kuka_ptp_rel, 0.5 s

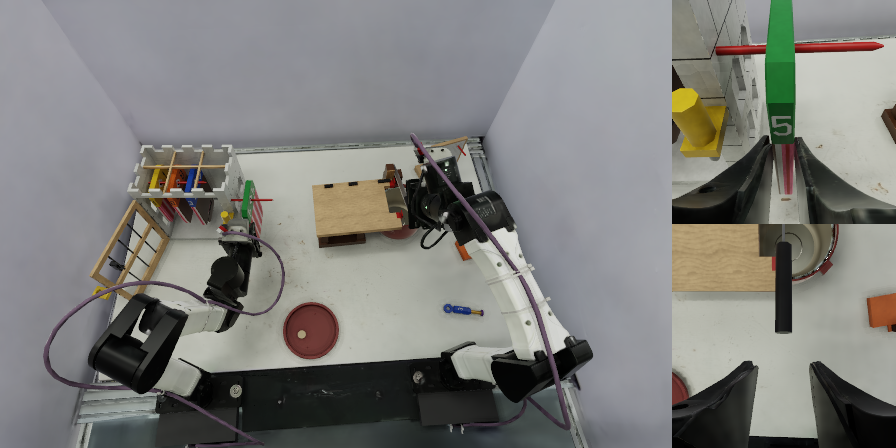R joints 18 78 91 -66 10 12, 304 -234 294, 64 2 -77, 4 -100 0, 37. L joints -28 90 21 70 -24 1, 381 181 159, 100 -8 2, -8 -100 -1, 14. Camera -99 -21 995, 49 -3 -87, -7 -100 -1

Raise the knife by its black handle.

R: GRIP(38.2)
L: PTP_REL {A1 0.22, A2 -0.10, A3 -0.15, A4 0.04, A5 -0.44, A6 0.02}
L: GRIP(0.0)
